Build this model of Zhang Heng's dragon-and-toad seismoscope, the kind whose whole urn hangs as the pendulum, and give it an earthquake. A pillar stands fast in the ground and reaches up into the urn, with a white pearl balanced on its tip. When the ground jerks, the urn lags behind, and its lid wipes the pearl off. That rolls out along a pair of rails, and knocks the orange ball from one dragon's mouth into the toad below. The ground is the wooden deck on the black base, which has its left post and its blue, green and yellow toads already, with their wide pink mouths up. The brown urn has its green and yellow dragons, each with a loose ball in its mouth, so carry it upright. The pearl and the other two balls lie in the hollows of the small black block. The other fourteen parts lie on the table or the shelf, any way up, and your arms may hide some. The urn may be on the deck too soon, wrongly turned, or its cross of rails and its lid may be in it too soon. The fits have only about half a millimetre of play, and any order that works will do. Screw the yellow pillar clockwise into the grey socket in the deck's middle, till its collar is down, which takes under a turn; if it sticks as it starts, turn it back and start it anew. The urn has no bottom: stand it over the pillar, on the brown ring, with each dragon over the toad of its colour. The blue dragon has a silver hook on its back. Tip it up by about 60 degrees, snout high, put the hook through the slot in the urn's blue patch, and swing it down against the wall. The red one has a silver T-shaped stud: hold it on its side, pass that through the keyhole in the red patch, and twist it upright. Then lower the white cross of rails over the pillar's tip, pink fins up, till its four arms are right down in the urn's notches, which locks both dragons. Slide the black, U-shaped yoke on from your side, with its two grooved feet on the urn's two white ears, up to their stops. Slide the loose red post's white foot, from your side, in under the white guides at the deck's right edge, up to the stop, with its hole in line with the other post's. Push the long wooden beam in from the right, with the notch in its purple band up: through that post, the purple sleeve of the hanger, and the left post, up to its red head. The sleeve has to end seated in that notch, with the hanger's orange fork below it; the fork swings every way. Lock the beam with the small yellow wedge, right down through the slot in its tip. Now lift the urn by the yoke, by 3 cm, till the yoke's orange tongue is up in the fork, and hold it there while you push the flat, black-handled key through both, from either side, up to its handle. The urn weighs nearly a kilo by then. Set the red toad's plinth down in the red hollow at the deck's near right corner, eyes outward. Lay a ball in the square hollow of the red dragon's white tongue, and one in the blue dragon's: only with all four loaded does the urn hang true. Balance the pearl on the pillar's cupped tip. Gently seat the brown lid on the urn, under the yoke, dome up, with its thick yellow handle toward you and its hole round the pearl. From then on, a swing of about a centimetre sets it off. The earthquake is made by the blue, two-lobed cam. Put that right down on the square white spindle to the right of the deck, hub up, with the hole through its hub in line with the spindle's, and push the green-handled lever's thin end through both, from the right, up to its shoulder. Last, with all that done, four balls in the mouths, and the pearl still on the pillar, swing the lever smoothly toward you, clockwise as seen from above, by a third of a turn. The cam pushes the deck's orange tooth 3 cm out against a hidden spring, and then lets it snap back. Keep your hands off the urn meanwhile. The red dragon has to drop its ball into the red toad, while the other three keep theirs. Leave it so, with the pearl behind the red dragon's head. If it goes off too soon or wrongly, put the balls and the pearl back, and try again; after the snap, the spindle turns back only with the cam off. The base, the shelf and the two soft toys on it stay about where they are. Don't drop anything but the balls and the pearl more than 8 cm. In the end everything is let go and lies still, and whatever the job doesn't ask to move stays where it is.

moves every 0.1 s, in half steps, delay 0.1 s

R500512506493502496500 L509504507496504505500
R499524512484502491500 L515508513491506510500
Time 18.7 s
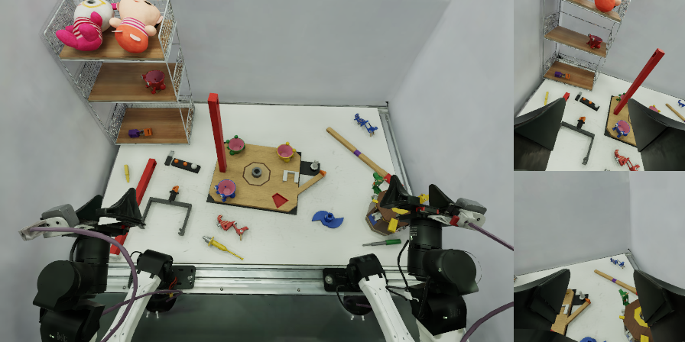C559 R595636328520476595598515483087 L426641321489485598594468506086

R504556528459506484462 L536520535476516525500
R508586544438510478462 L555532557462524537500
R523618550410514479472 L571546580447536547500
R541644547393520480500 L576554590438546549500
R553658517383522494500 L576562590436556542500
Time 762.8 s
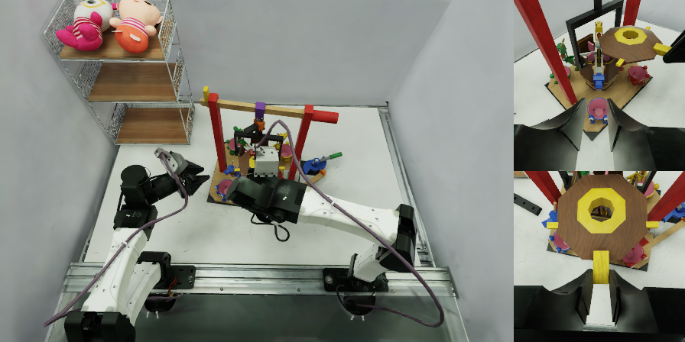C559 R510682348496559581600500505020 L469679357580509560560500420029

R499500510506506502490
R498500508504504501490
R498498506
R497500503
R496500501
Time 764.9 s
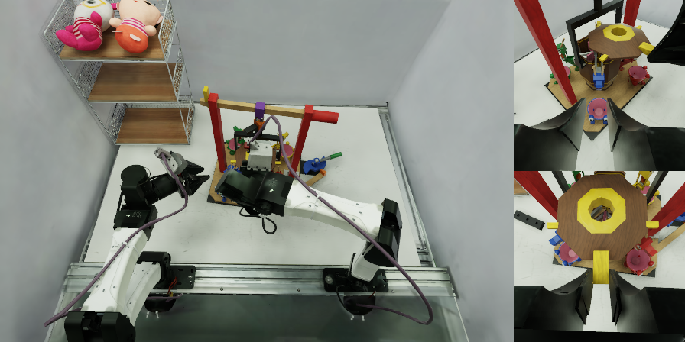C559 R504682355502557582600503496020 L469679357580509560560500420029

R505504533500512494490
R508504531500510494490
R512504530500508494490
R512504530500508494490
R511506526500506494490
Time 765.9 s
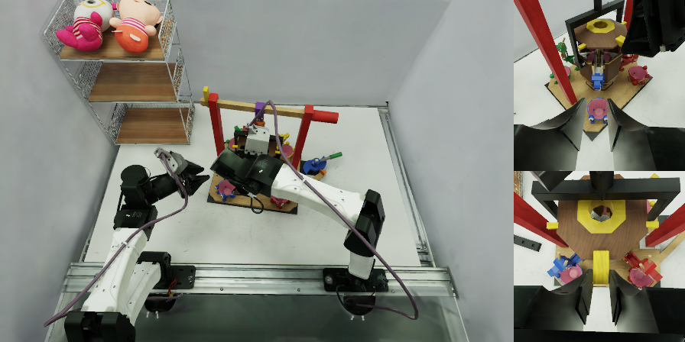C559 R504683367510556582599503486020 L469679357580509560560500420029

R506514500497498495490
R507514498496498493490
R507516496496498493490
R507516496496498493490
R505514495495498495490
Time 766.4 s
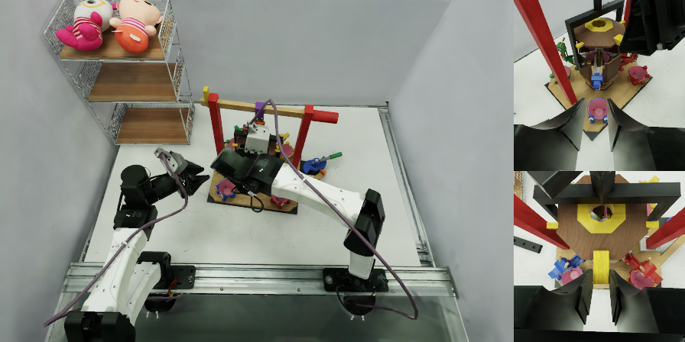C559 R504683367510556583599502487020 L469679357580509560560500420029

R505512495
R504508495
R503506497
R501504496
R501504496
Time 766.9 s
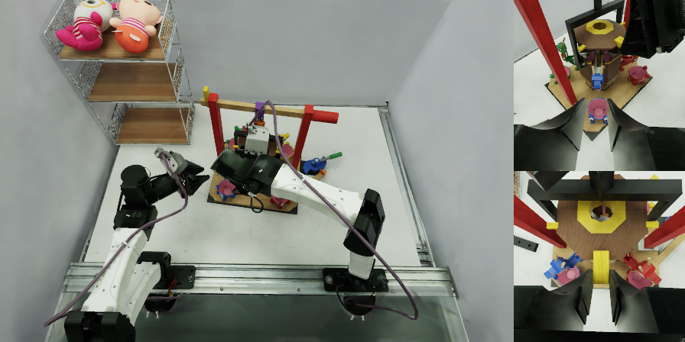C559 R505684367510556582599501487020 L469679357580509560560500420029

R501504496
R501502496
hold
hold
hold
hold
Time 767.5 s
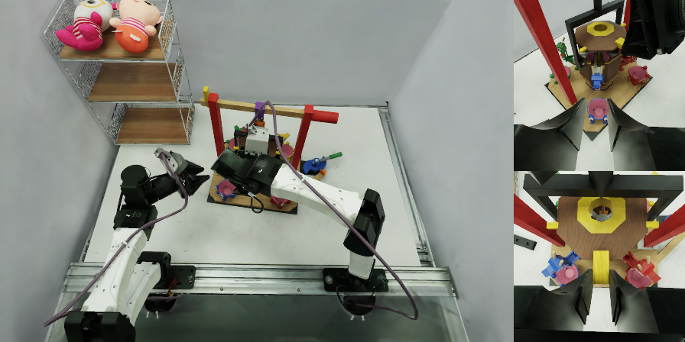C559 R505685367510557581599500488020 L469679357580509560560500420029

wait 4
R499498502
R499498502502502501490
R499500502
R499502504502506501490
R498504506502506501490
R496506507502508501490
R493506509502506501490
R493504510504506501490
R497504510504504501490
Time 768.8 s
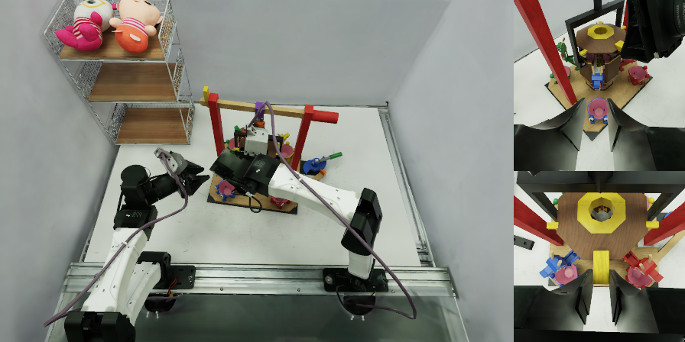C559 R505687367512558581599499486020 L469679357580509560560500420029

R499504510504504501490
R499506510
R499508510
R499510510
R499510510
R498508508
R498506508
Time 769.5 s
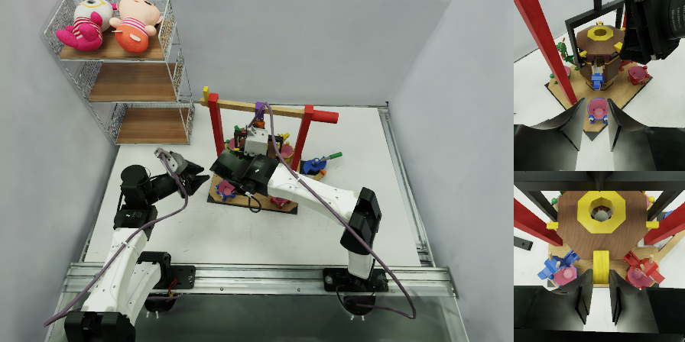C559 R505688367513558580599499485020 L469679357580509560560500420029

R498504508
R498506508
R498504508
R500502506
R501500504
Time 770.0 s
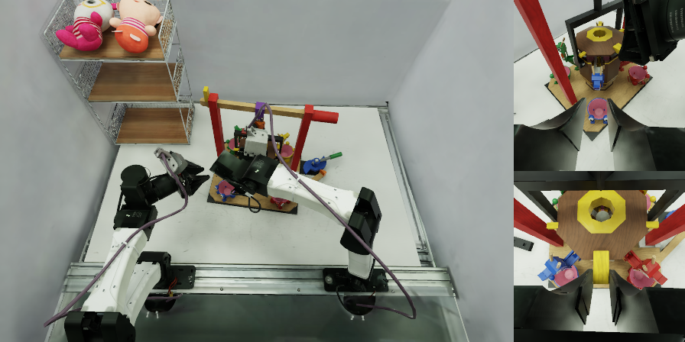C559 R505688368512558581599500485020 L469679357580509560560500420029

R501500504
R503500503
hold
hold
hold
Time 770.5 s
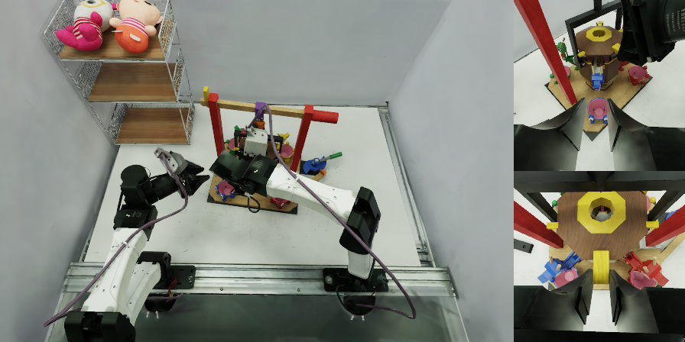C559 R505689368513557581599500484020 L469679357580509560560500420029

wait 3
R500500500
R500502500
R498504499
R498506501
R499508502
R499510502
R499512502
R498510501
